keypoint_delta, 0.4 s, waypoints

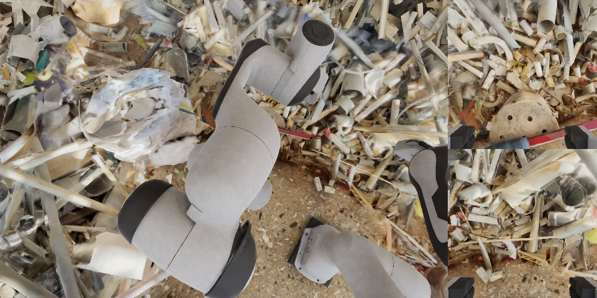R 575 721 76, 1 100 -1, 85 -1 -53, 78. L 187 723 321, -2 100 0, 85 2 -53, 77. Camera 1037, 0 98 18, 100 0 0

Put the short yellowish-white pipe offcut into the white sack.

L530534515459499503523500458
